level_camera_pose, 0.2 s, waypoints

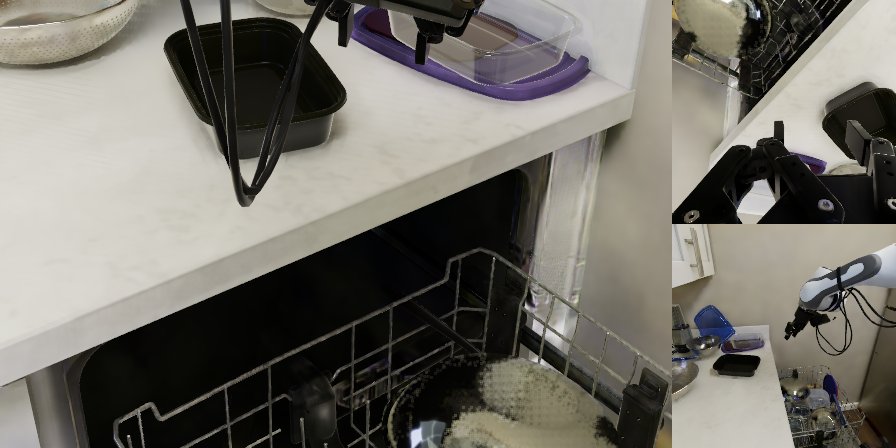R 38 368 775, 1 90 44, -96 -11 25, 56. Camera 568, 0 57 82, 100 0 0
R509592444501590544404489525056

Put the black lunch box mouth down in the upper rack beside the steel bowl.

R510594455496587549402486517057
